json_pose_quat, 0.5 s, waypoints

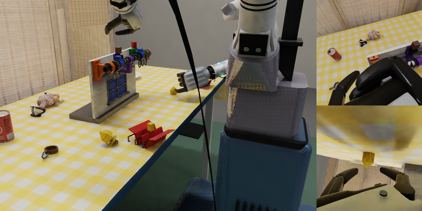R 312 -215 39, 80 -33 -50, 30 94 -15, 41, tips -7 69 134, -6 131 141, -14 89 85, -32 88 81, -51 93 79. L 394 170 305, 76 -7 -65, -22 -96 -16, 32, tips 13 68 134, 15 123 140, 20 86 84, 37 87 77, 55 94 72. Camera -49 878 391, 36 -86 -35, -92 -39 0
{"right": {"position": [0.312, -0.215, 0.039], "rotation": [0.481, 0.094, 0.860, -0.139], "gripper": 0.041, "thumb": [-0.007, 0.069, 0.134], "index": [-0.006, 0.131, 0.141], "middle": [-0.014, 0.089, 0.085], "ring": [-0.032, 0.088, 0.081], "little": [-0.051, 0.093, 0.079]}, "left": {"position": [0.394, 0.170, 0.305], "rotation": [0.024, -0.898, 0.135, -0.417], "gripper": 0.032, "thumb": [0.013, 0.068, 0.134], "index": [0.015, 0.123, 0.140], "middle": [0.020, 0.086, 0.084], "ring": [0.037, 0.087, 0.077], "little": [0.055, 0.094, 0.072]}}

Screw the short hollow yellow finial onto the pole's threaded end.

{"right": {"position": [0.341, -0.229, 0.018], "rotation": [0.488, 0.042, 0.863, -0.122], "index": [-0.006, 0.130, 0.141]}, "left": {"position": [0.394, 0.171, 0.305], "rotation": [0.024, -0.898, 0.136, -0.418], "gripper": 0.036, "thumb": [0.013, 0.069, 0.134], "index": [0.015, 0.122, 0.140], "little": [0.056, 0.094, 0.073]}}
